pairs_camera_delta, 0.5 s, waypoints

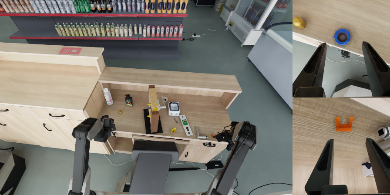R 536 292 1018, -19 26 95, -92 30 -27, 40. L -283 221 1028, -17 -7 98, 97 -17 15, 46. Camera 1013, 0 -65 -76

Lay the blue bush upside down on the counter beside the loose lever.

R: position x=+5 y=-7 z=-4 rotation rx=+1.5 ry=+0.0 rz=-0.1 grip=+1 | L: position x=-3 y=+9 z=+29 rotation rx=-0.7 ry=-2.7 rz=-3.2 grip=+3
